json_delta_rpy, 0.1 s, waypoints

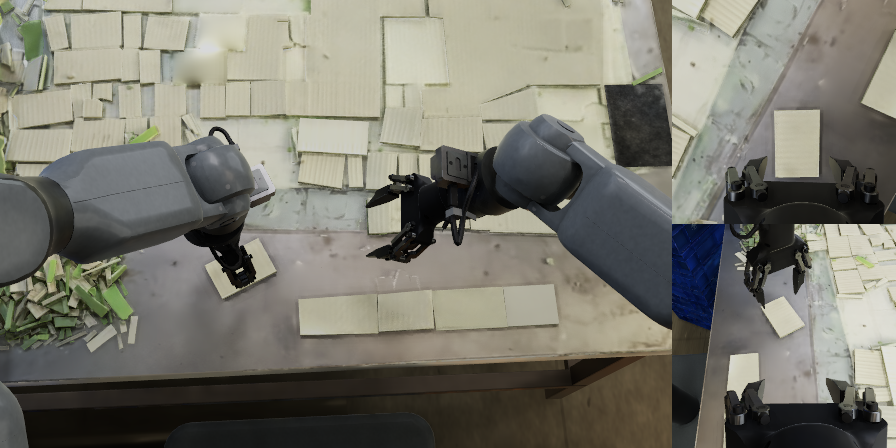R 459 -131 142, 3 57 -82, 100 -5 0, 71. L 449 67 58, -1 0 -100, -90 -43 1, 72. Camera 99 -66 1251, 32 -1 -95, -5 -100 0

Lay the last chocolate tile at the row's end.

{"right": {"position": {"x": -0.2, "y": 0.1, "z": 0.7}, "rotation": {"roll": -0.1, "pitch": 0.0, "yaw": 0.3}, "grip": 0.82}, "left": {"position": {"x": 0.4, "y": -0.6, "z": -29.2}, "rotation": {"roll": -0.5, "pitch": -0.3, "yaw": -0.4}, "grip": 0.81}}
